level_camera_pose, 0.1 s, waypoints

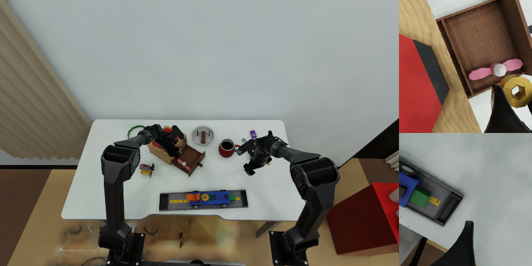R 242 898 422, 1 100 2, 81 -2 59, 74. L -122 926 521, 37 92 8, 55 -15 -82, 26. Camera 1065, -1 82 57, 100 1 0
R561724356501600502581498559074 L469732380537592508555485418026

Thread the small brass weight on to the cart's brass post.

R561725356502600502580497560075 L482734363537593507538491408000
